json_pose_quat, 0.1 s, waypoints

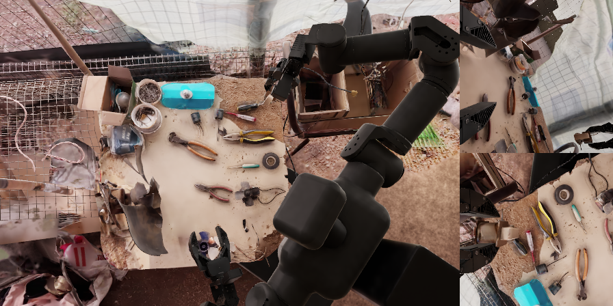R 348 -322 223, 5 22 -98, 97 21 9, 41. L 257 195 182, 80 -57 -20, -59 -67 -45, 85. Camera 216 101 1418, 10 -13 -99, -80 -60 0
{"right": {"position": [0.348, -0.322, 0.223], "rotation": [0.051, -0.622, -0.775, -0.100], "gripper": 0.041}, "left": {"position": [0.257, 0.195, 0.182], "rotation": [0.043, 0.661, -0.402, 0.632], "gripper": 0.085}}

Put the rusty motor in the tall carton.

{"right": {"position": [0.273, -0.378, 0.221], "rotation": [0.037, -0.576, -0.817, 0.006], "gripper": 0.020}, "left": {"position": [0.213, 0.250, 0.187], "rotation": [0.092, 0.679, -0.386, 0.617], "gripper": 0.086}}
